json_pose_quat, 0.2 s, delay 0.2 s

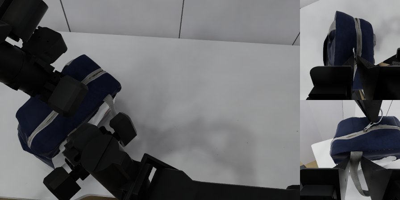R 208 117 179, 60 72 -35, 77 -64 2, 17. L 281 149 243, 35 -22 -91, -49 -87 2, 2. Camera -32 -49 673, 57 3 -82, 6 -100 0
{"right": {"position": [0.208, 0.117, 0.179], "rotation": [0.235, -0.739, -0.357, -0.521], "gripper": 0.017}, "left": {"position": [0.281, 0.149, 0.243], "rotation": [0.064, 0.946, -0.243, 0.203], "gripper": 0.002}}

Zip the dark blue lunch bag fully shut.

{"right": {"position": [0.207, 0.118, 0.179], "rotation": [0.238, -0.738, -0.361, -0.518], "gripper": 0.000}, "left": {"position": [0.338, 0.122, 0.249], "rotation": [0.045, 0.955, -0.241, 0.169], "gripper": 0.000}}
